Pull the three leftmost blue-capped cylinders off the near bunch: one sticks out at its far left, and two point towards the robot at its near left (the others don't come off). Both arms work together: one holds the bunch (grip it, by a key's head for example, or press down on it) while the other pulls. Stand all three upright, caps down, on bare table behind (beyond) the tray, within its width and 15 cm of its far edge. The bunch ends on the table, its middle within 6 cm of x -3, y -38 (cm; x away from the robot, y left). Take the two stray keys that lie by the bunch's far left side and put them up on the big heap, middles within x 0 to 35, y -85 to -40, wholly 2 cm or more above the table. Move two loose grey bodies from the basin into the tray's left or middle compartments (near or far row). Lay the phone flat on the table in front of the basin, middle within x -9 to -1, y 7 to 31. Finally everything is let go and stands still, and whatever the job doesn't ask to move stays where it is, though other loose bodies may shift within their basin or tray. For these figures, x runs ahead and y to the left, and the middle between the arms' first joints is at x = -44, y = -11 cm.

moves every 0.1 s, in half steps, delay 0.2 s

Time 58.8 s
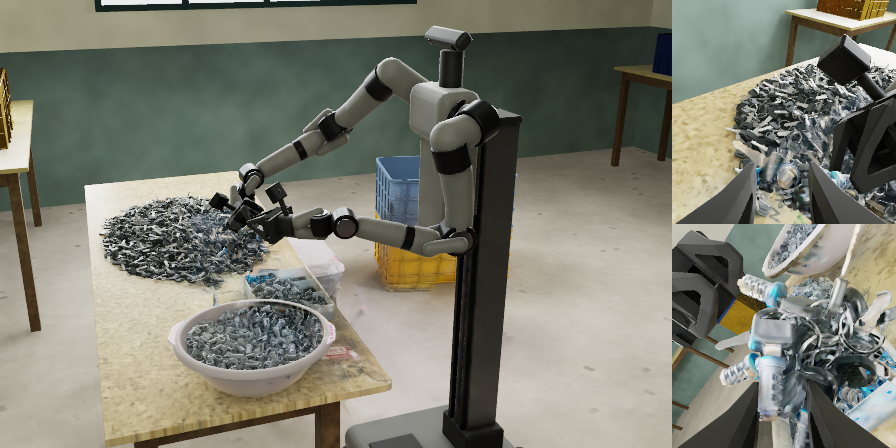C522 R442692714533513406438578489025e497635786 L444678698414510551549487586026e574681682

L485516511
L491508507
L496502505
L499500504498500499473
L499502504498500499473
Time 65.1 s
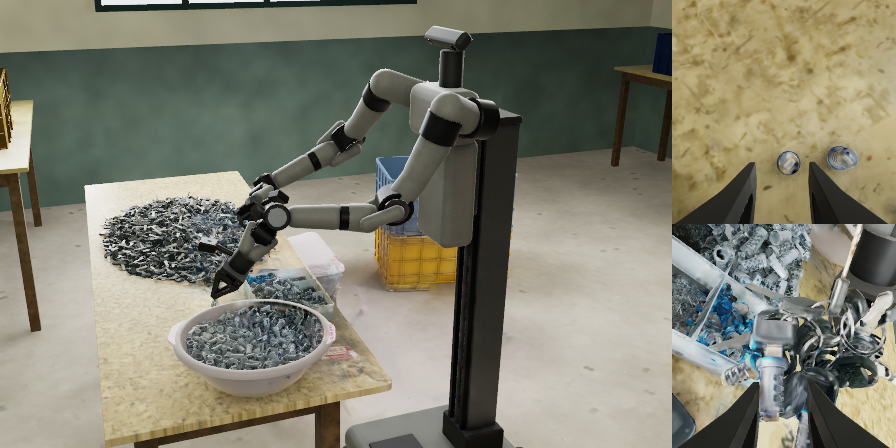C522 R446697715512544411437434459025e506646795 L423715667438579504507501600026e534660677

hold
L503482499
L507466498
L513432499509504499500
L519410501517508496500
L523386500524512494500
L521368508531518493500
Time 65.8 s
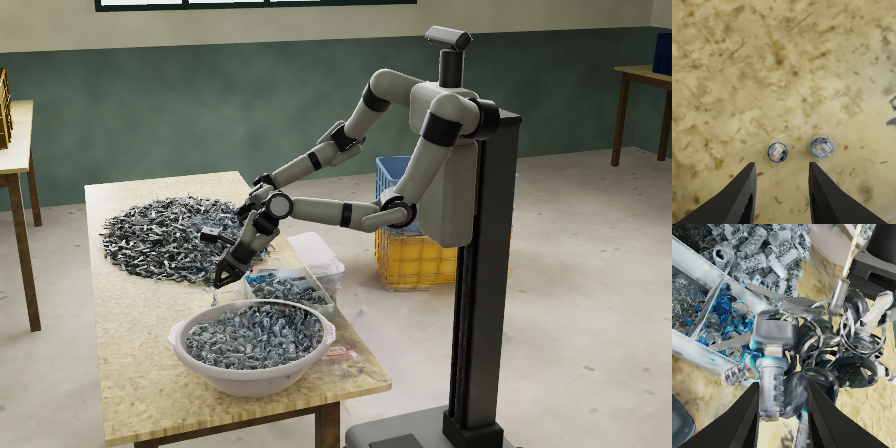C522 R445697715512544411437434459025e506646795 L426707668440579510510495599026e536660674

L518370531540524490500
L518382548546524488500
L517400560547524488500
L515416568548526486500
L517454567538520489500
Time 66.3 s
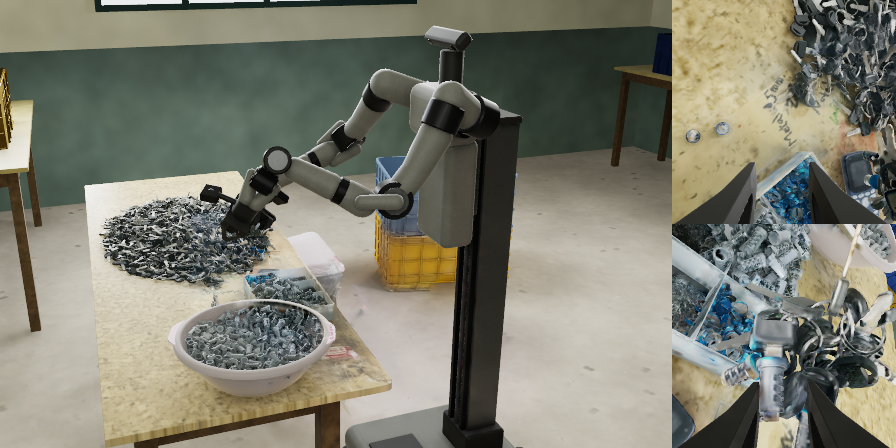C522 R445697715512544411437434459025e506646795 L432677678454574549527459587026e532650663

L519486557524512492500
L517514545514506497500
L513526533505502498500
L506518517
L500506504
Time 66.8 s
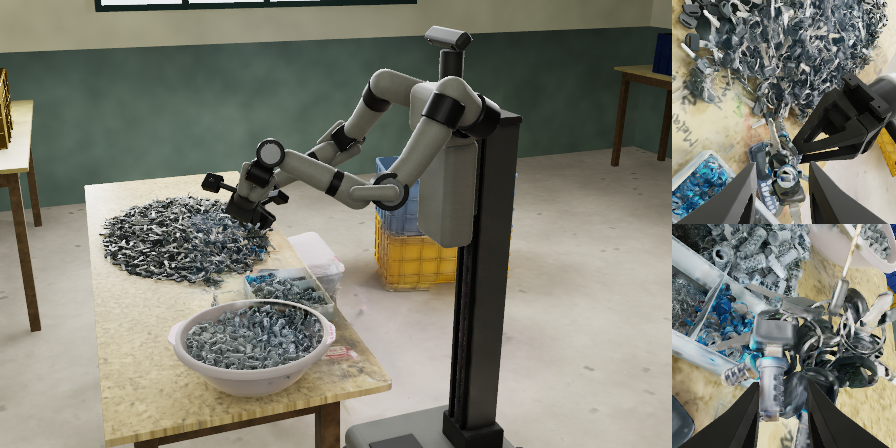C522 R445697715512544411438434459025e506646795 L437672693467561572533436569026e530646661

L497500497
L497500497
L497500497
L497500497
hold
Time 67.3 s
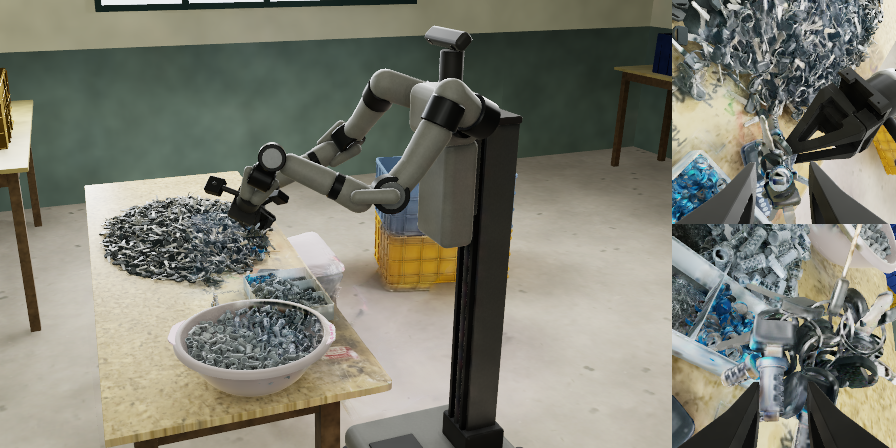C522 R445697715512544411438434459025e506646795 L438673694467561572533436569026e530648662

hold
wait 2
L503508503
L507514509
L511522515
L514530520
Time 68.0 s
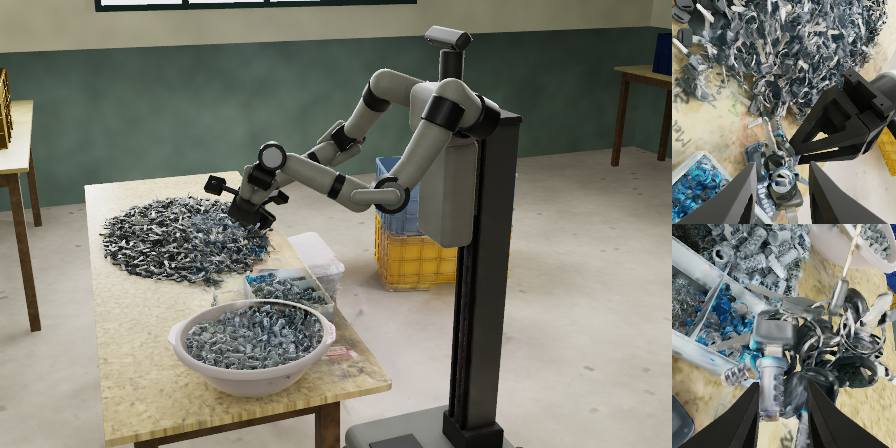C522 R445697715512544411438434459025e506646795 L438673694466562571534437570026e531649663

L511526517
L509522516
L503510508
L500504504
L499500502501500503473
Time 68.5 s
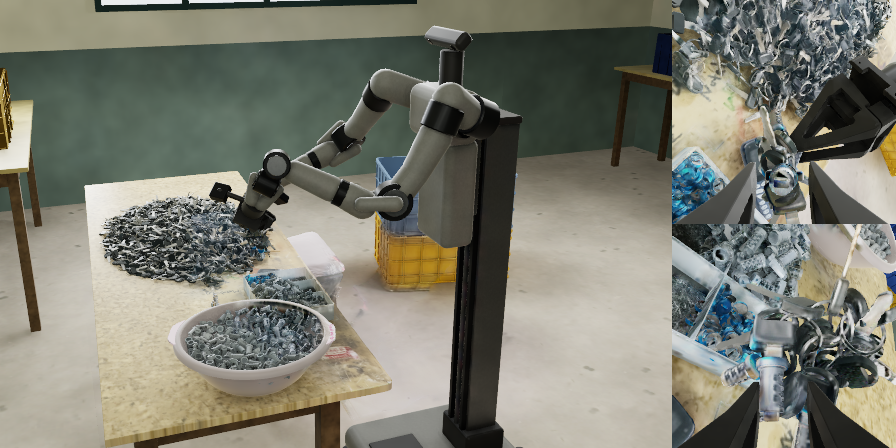C522 R445697715512544411438434459025e506646795 L440678698467562571533437570026e533653665

L499502502501500503473
L499500502502500501487
L499500502502500501489
L499500502502500501489
L499500502500500500489
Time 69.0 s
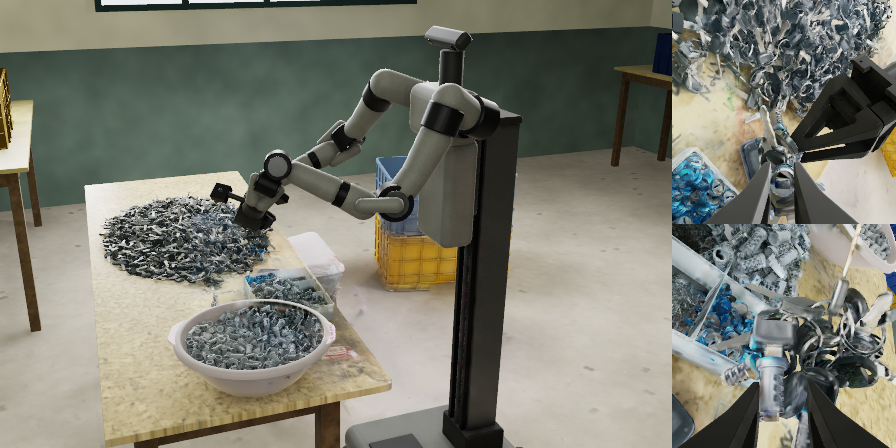C522 R445697715512544411438433459025e506646795 L440678698466562571533437570011e533653665

L496490494
L492480486
L489470479
L487462473e488464470
R504504500 L490464475e490466470
R504504500 L490474470
R504504500 L493486478
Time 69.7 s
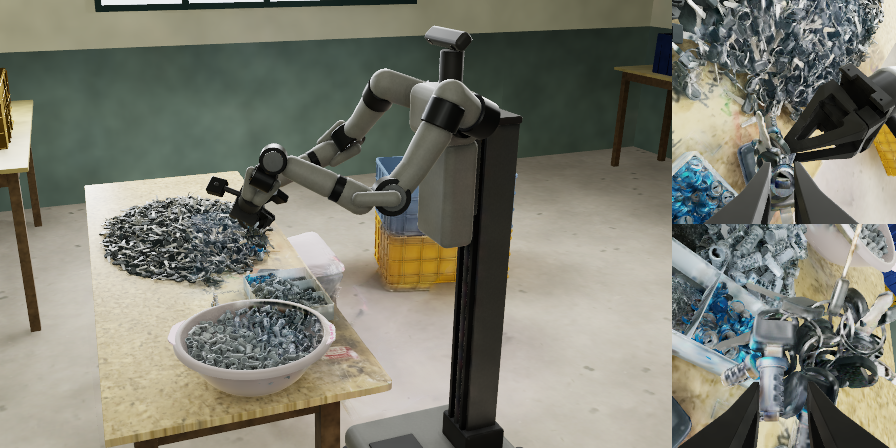C522 R445696715512543411438433459025e506645795 L438673696467561572534436569011e531649663

R504504500 L499494491
R504504500
hold
hold
hold
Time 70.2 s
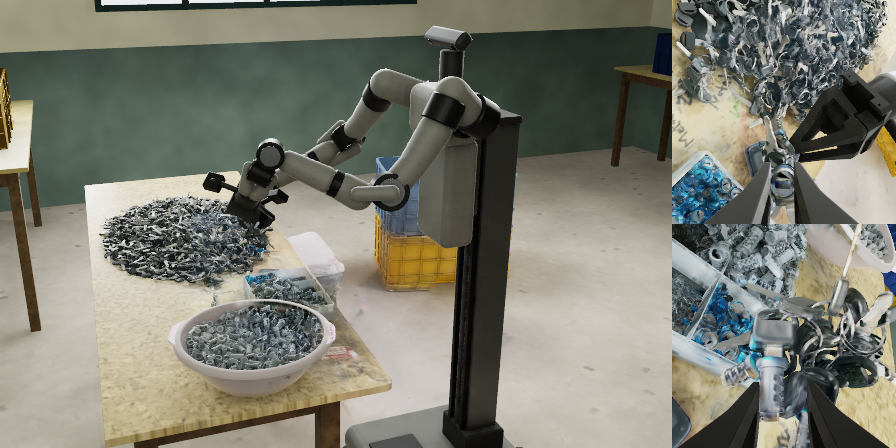C522 R445696715512543411438433459025e506646795 L437670693466562571533437571011e530646660

hold
hold
hold
hold
hold
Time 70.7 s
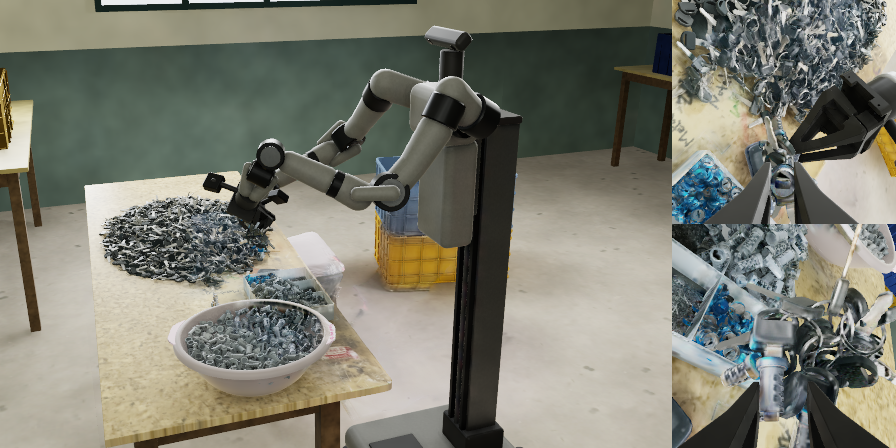C522 R445696715512543411438433459025e506646795 L437670692466562571533437570011e530645660

L495490492
L492480482
L484486459487494506490
L479498445475488510490
L476526429459478512490
L475546420450472513490
L479570421450472513490
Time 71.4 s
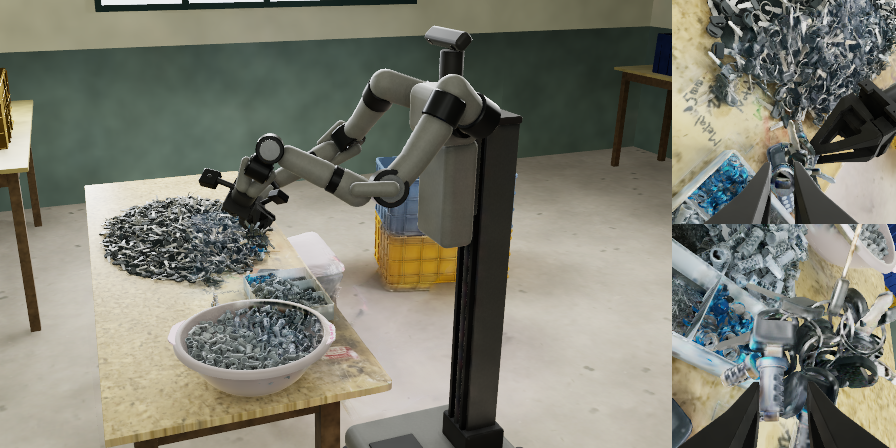C522 R445696715512543411438433459025e506646795 L434668684460568562531446578011e530644659

L477578427450474513490e522542515
R499500513507500498490 L482600442458478509490e524540516
R497500525512500496490 L485614451467482509490
R494496554524502492490 L491626456473486504490
R486488574533504491490 L492624465475488503490
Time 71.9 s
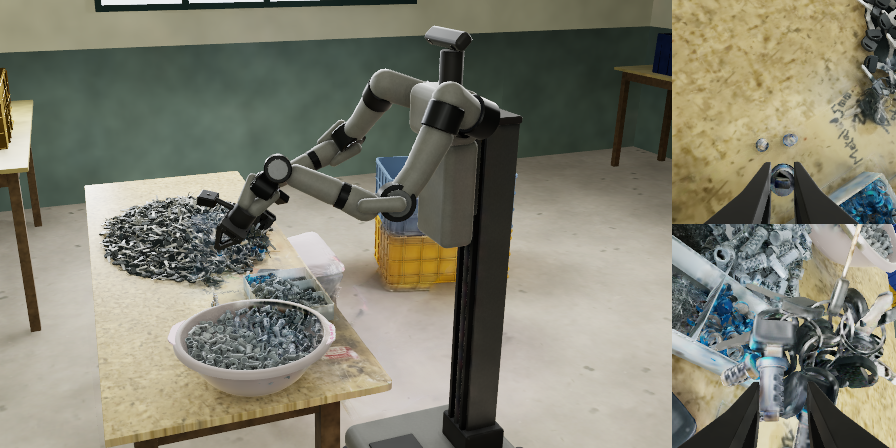C522 R446698716513546412437435457025e507644796 L427686664441578520515486598011e534653662

R484482592540502492490 L489602483484492502490
R481484600543502489490 L488586493493496502490
R486488602544502487490 L490562494
R487488600544502487490 L493546495
R489486596544502487490 L492532499
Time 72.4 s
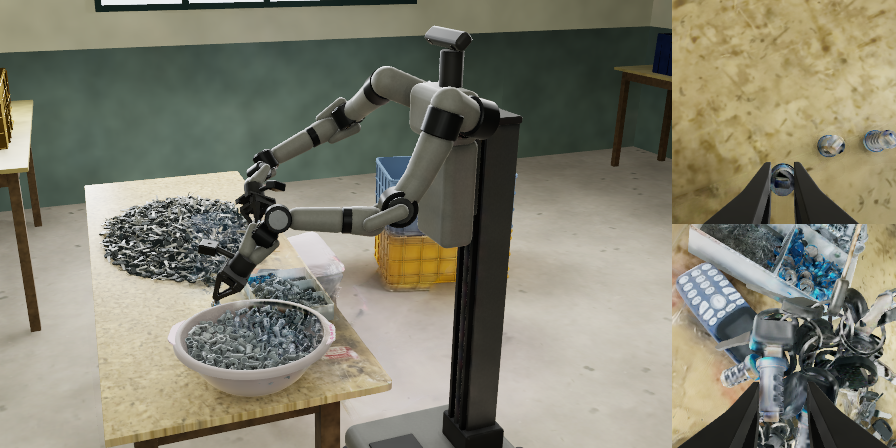C522 R445698736518570431431460440025e506630805 L426715658439579506508498600011e536657667

R487484596543504489490 L492528499
R485486599543504489490 L495520496
R486488602546502488490 L499516497
R489490596543502489490 L501512498
R489492590540502490490 L505512498
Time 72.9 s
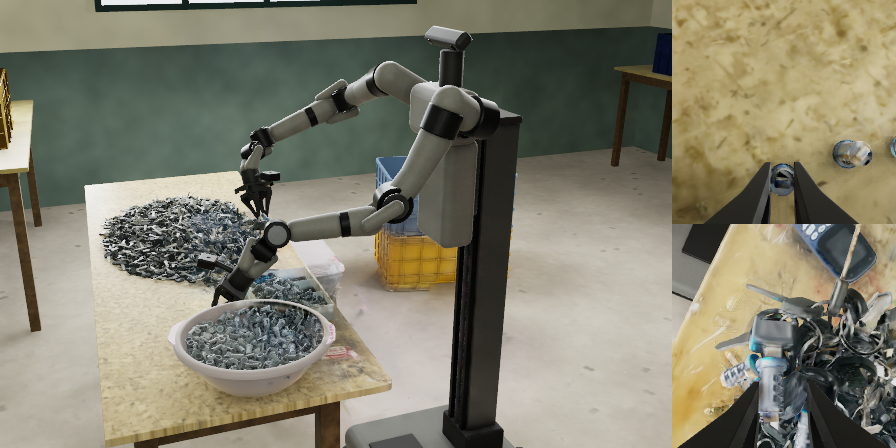C522 R444696762529589466427498431025e506618808 L424722658438578506508499600011e533655669

R492494565529502492490 L507510498496498499517
R493494545519502495490 L507512498496498499517
R495494518510500497490 L508494501498500499514
R495494507e493482491 L504470500
R496496505e493480491 L503458499
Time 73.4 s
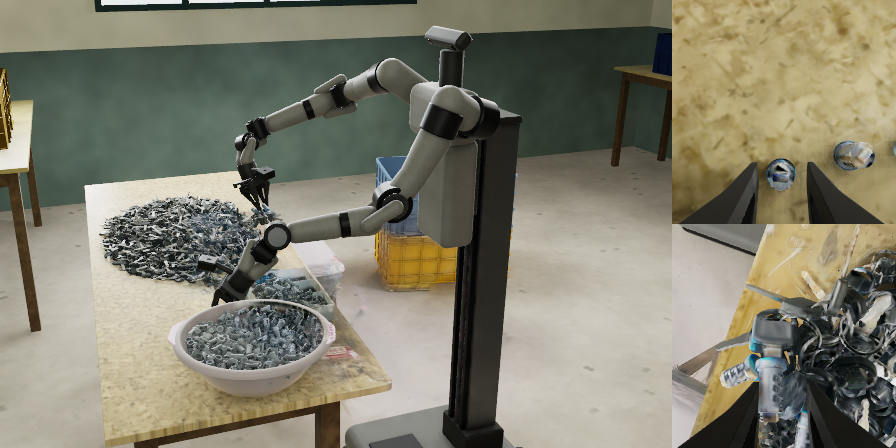C522 R443695776535593485427517434025e505615807 L424723658438578505507499600025e533655669

R492492505 L501458503
R487488499 L503478503
R492490499 L505498504
L505506504
L503504503
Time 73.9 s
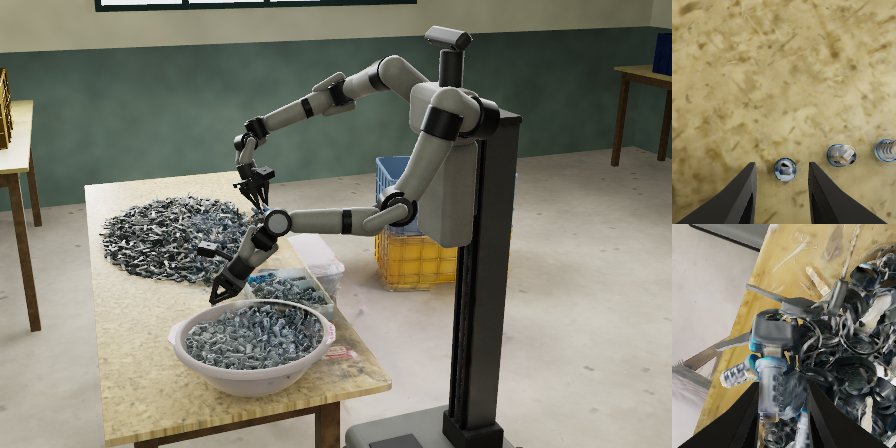C522 R443695777535593488427519434025e504613805 L424715657437578504507500600026e535657668

hold
hold
hold
hold
hold
